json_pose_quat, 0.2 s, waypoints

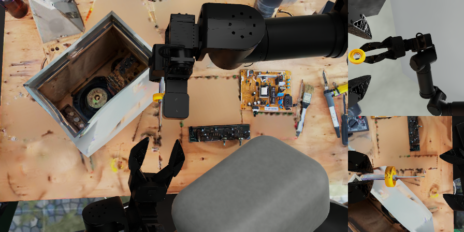R 401 0 287, 6 15 -99, 36 92 16, 12. L 266 48 287, 62 -53 58, -33 -84 -42, 70. Camera 154 64 1204, 17 -6 -98, -35 -94 0
{"right": {"position": [0.401, 0.000, 0.287], "rotation": [0.015, 0.186, 0.979, 0.080], "gripper": 0.012}, "left": {"position": [0.266, 0.048, 0.287], "rotation": [0.074, 0.370, -0.270, 0.885], "gripper": 0.070}}

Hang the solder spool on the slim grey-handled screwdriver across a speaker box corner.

{"right": {"position": [0.431, 0.004, 0.293], "rotation": [0.011, 0.186, 0.979, 0.084], "gripper": 0.000}, "left": {"position": [0.242, 0.059, 0.293], "rotation": [0.072, 0.370, -0.269, 0.886]}}
